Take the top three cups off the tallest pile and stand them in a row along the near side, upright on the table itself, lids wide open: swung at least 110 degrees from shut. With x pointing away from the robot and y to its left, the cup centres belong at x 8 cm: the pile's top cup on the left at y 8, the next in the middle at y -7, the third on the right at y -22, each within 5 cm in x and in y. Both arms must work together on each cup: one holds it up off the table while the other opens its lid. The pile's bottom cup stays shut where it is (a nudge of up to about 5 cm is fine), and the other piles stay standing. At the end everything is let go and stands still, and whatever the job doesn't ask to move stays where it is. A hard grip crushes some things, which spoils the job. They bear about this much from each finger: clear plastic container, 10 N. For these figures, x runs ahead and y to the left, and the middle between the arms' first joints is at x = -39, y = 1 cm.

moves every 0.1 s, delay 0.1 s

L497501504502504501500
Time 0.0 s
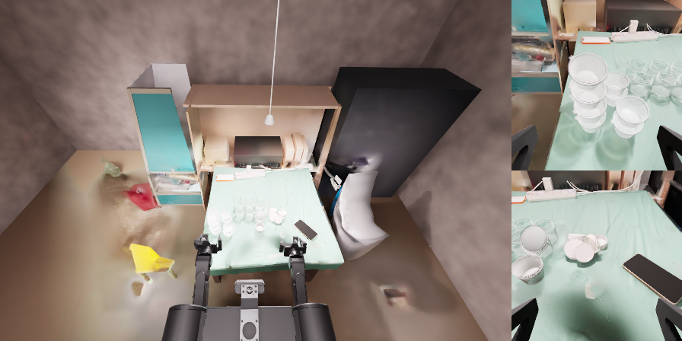C546 R556777384499538593600501501099e570787267 L442771384500532595600498501100e431786267

L493503509504507502500
L485508514504511505493
L480511518505513506494
L475510521506512507492
L476512521505512506500
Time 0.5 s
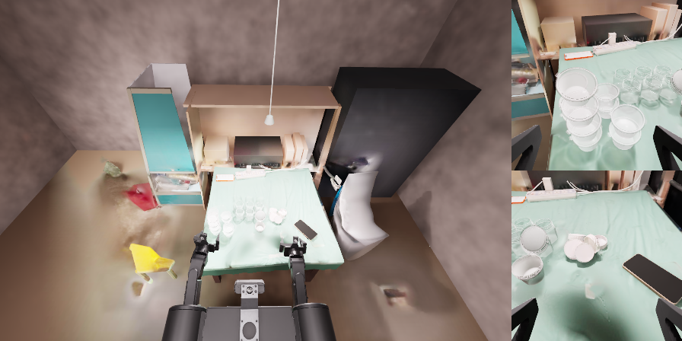C546 R556777384499538593600501501099e570787267 L440771389519520596598506479091e418782270

L478512521505513505493
L477512521505513506495
L477513522505513506493
L480515523505513505500
L488518525501507504500
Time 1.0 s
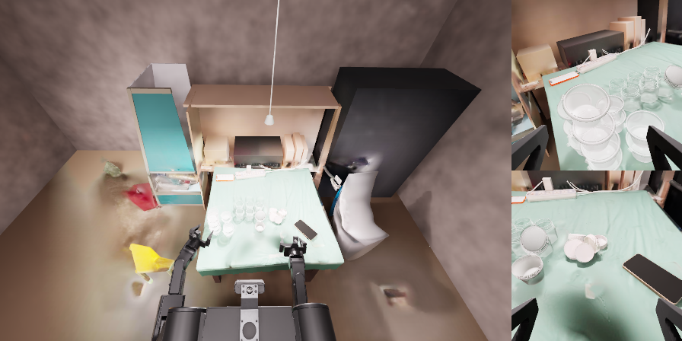C546 R556777384499538593600501501099e570787267 L432774399544508589587519455080e402774279

L493521525498501503500
L500513514
L500508506
L501504501
L502504501
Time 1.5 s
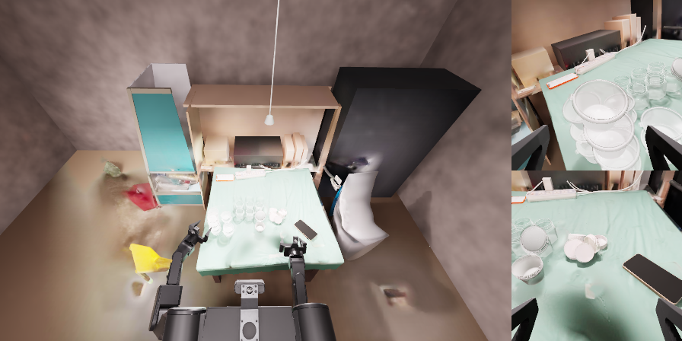C546 R556777384499538593600501501099e570787267 L430777404544509589587520455080e399771285

L502503501
L501504501
L501503501
L501502501
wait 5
L505505510
L510510519
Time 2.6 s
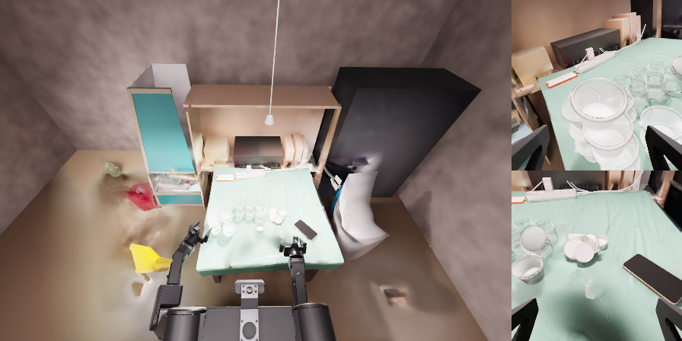C546 R556777384499538593600501501099e570787267 L431778405544510589587521455080e400771288

L514514527500501499495
L513517528500501499495
L506517524498499500495
L505515518
L502509509
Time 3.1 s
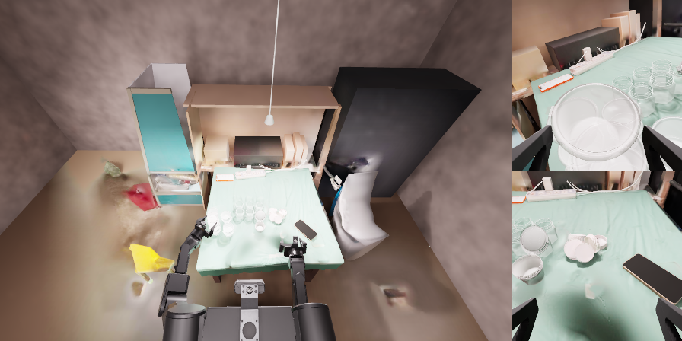C546 R556777384499538593600501501099e570787267 L437784417545510589586521454073e404771298

L500505503
L498501500
L498501500
L498501500
L498500500
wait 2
L499501502
L499502505
L499502505500500500495
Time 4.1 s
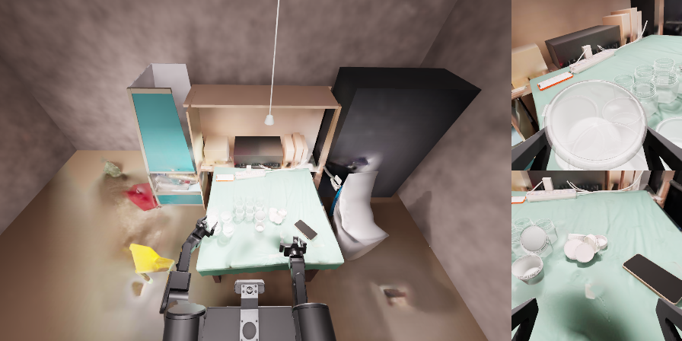C546 R556777384499538593600501501099e570787267 L437786419545510589586520454072e405770300

L500500503500500500495
L501500500500500500495
L501501500500500500495
L501501500500500500495
L501501500500500500495
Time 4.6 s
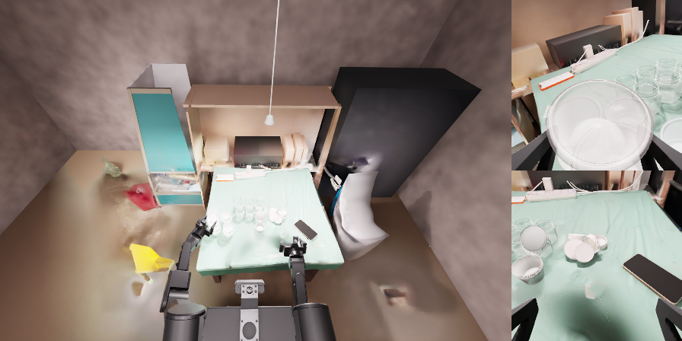C546 R556777384499538593600501501099e570787267 L436785419545510589586520454062e405770301

L501501500500500500495
hold
hold
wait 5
R491501499502496501493
R481501497503492501493
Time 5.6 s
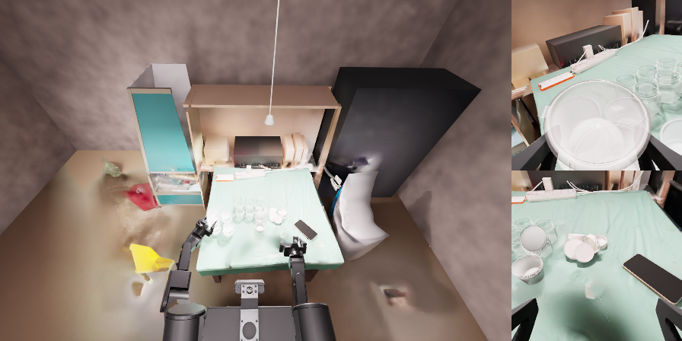C546 R555776384497536593600501502096e570786267 L437786419545510589586520454061e405770301

R467505494504485503481 L500493500500500500495
R458509491506480503485 L500486500500500500509
R456511490506479502475 L509479493499501499500
R454515490505479503485 L517475486499502497500
R453515491505478503475 L533480473498504496500
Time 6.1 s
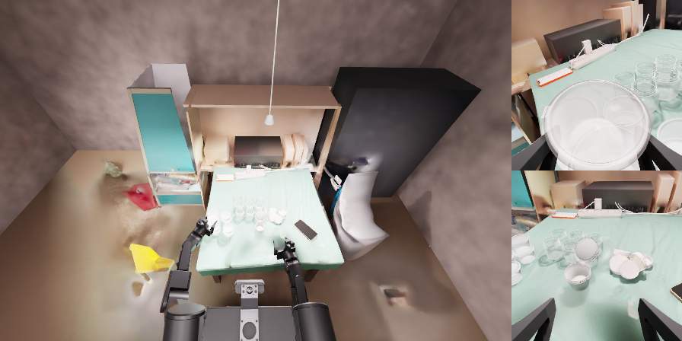C546 R532775380461519590592505539056e575785266 L441782417545515588586518452061e408773297

R453516490505478502484 L544492464495505495500
R455515492505479502474 L551499458494505495500
R453513493505478503485 L551499458494505495500
R453509496507478503475 L551496459495506494500
R455510496507479502485 L551497460494506495500
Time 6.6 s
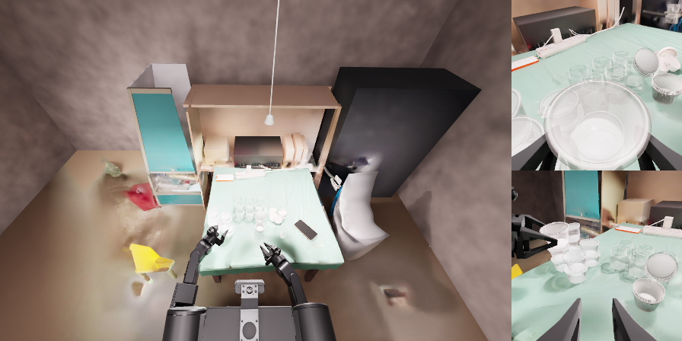C546 R510778374431505572572504569019e578784272 L461786400552525582584507445061e415779287

R459512500505483501482 L548499462494505495500
R462512505503486500492 L544497464495504495500
R470508512501493500500 L533496473497504496500
R475505515 L524494480499503496500
R484502509 L510493490
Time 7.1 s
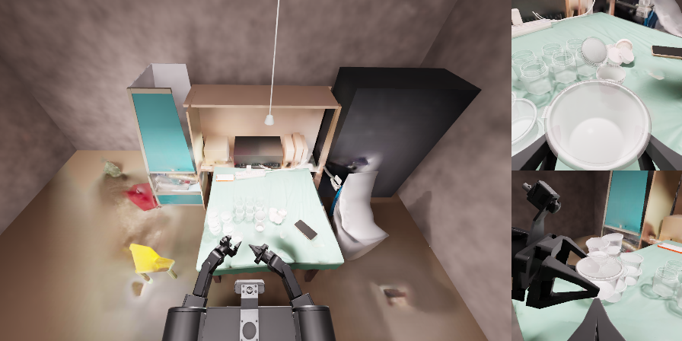C546 R494781376418499558558500582000e577784284 L480790387558530576580497440061e423784279

R492502503 L504493494
R498502502 L501493497
R498502501 L501493498
R498502501 L501493498
R498502501 L500495498
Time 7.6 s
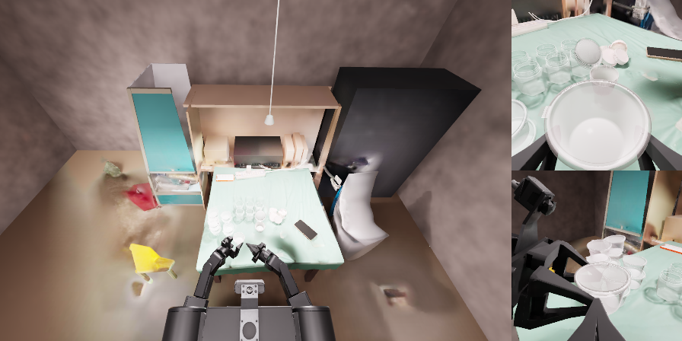C546 R492781377418499557557501582000e575784286 L481788386558529576580496440061e424784278

R498501501 L499498499
R498500501
R499499501
hold
hold
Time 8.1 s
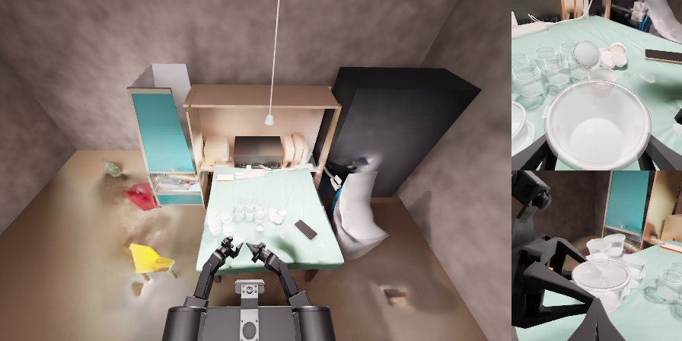C546 R492781377418500557557501582000e574784287 L481788385559529576580496440061e424784278

hold
R495502505500499499500
R491505510499499497500
R490504511
R492501507
R496501502
R499500501
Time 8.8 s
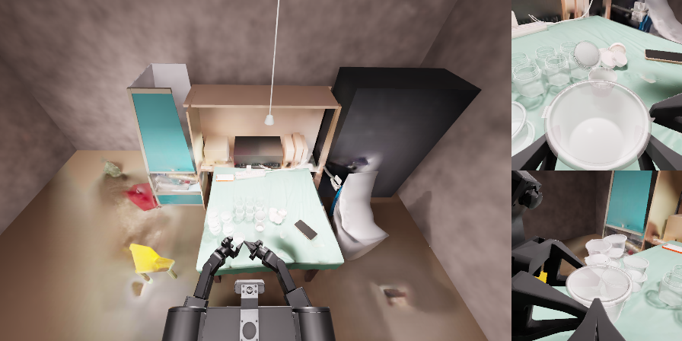C546 R488781381418501557557500582000e572784291 L481788385558529576580496440061e424784278

R499496500
R499492500
R499487500
R499485501
R498480502
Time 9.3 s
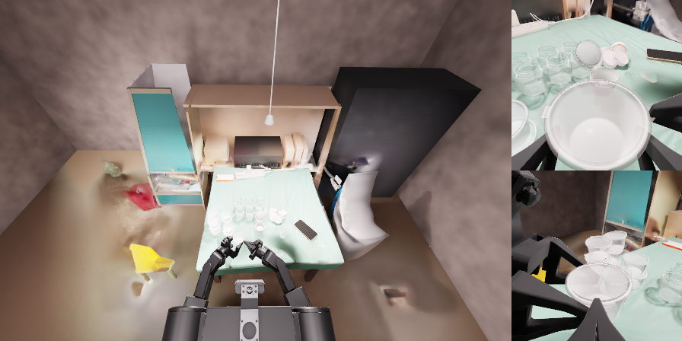C546 R488781381418505557557500582000e571784292 L480788386558529576580496441061e424784278

R496476503
R495476503502500503500
R495478503502500503500 L502500499
R496483503 L503500499
R497487503 L503500499
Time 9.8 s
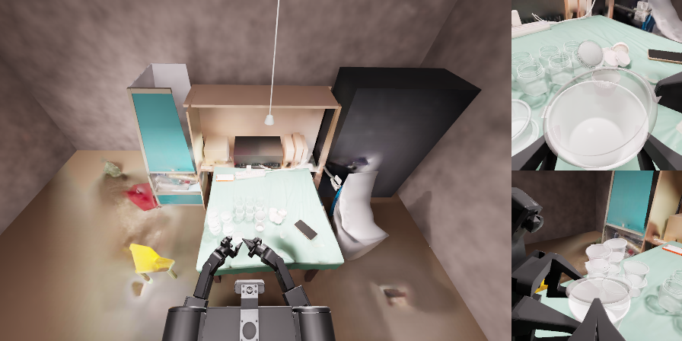C546 R486775382417503556556499583000e570784293 L480788386557529577581496441061e424784278

R503494499500498501500 L503500499
R507500495500496501500 L502500499
R509503496
R512508499500499499500 L498499501
R510509500499498500500 L497499502
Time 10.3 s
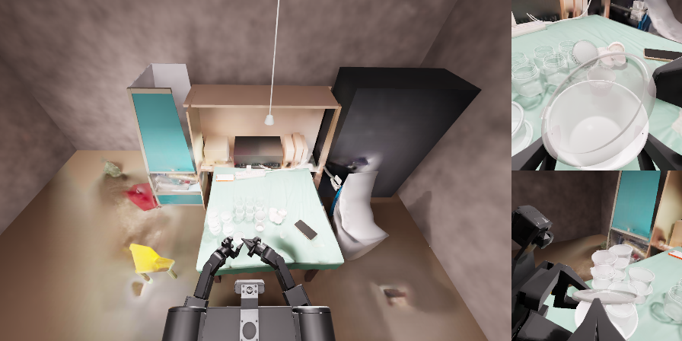C546 R485773380415501553553499585000e571784294 L482788385559529575580496440061e424784278

R510512500 L497499502
R510511501499499499500 L497500501
R509511500500498498500 L498500501
R510512500500498498500
R509508500
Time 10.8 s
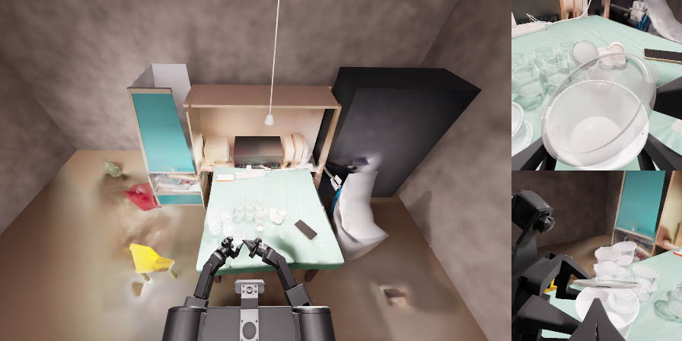C546 R487777380413500549549500587000e573783294 L482788385559529575580496439061e424784278

R507506500
R505503500
R505503500
R506503500
R506503500
R505503500
R503501500
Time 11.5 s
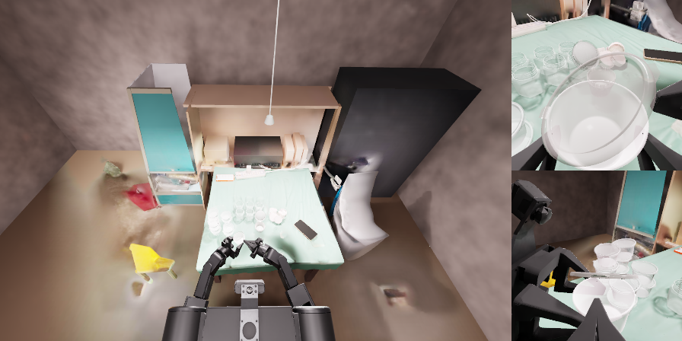C546 R488778380413502549549500587000e574782295 L482788385559529575580496439061e424784278

hold
hold
R496501504499498500500
R491501509499496500500
R486492515499493500500
R481483516498490499500
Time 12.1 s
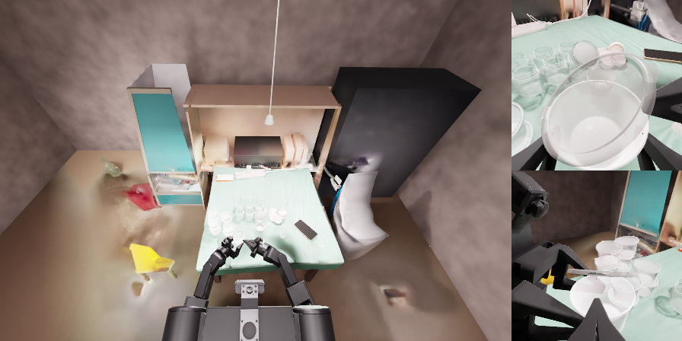C546 R486778383410504542542500591000e573780303 L482788385559529575580496439061e424784278

R476481519499490498500
R472483520499490498500
R469491518497491498500
R470496517497494497500
R473502515497497497500
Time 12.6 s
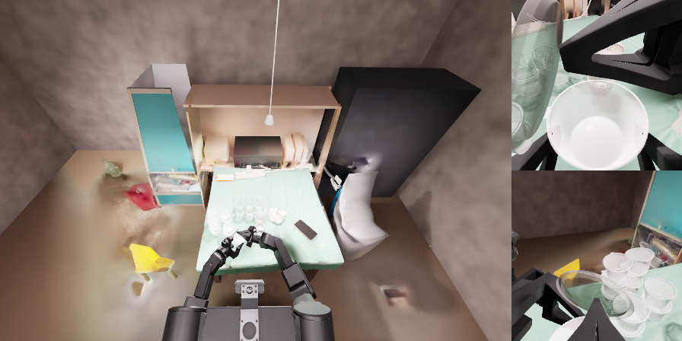C546 R476772392405511530531499595000e569774317 L482788385559529575580496439061e424784278

R475504512497498497500
R482503505498499498500
R489500501
R504498490500500501500
R515496481500501502500
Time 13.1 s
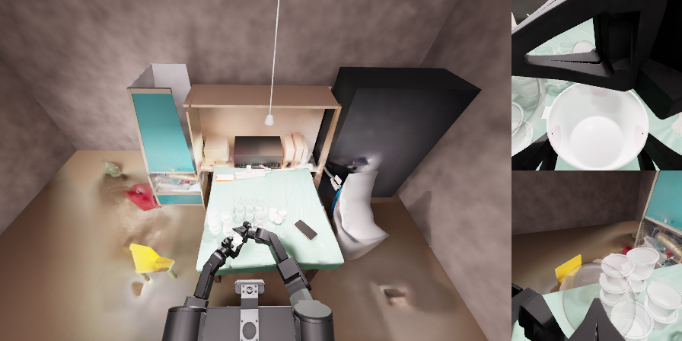C546 R471774395405515529529501596000e567772320 L482788385559529575580496439061e424784278

R530491471501503504500
R541492466501506504500
R544489465502509503500
R540483464503510503500
R532481468504508503500
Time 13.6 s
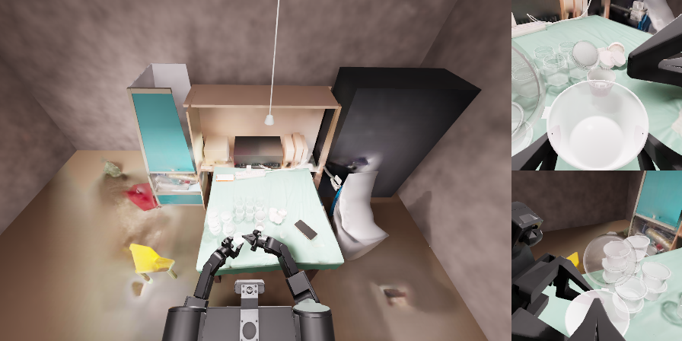C546 R489772381409512539540502592000e577778305 L482788385559529575580496439061e424784278

R527483473503506503500
R515488486502504502500
R506492493
R500495498
R500496498
